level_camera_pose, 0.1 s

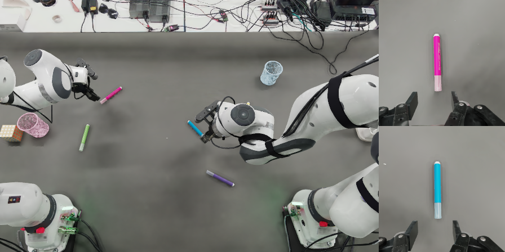R 100 936 378, -18 96 21, 75 0 66, 52. L -440 940 579, 19 96 19, 70 0 -71, 52. Camera 1028, 1 91 41, 100 -1 0
R525734345482596521575500566052 L390735395519596519570500429052

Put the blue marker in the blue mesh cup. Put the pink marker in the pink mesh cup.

R523741347482596521575500566052 L393742397519596519570500429052
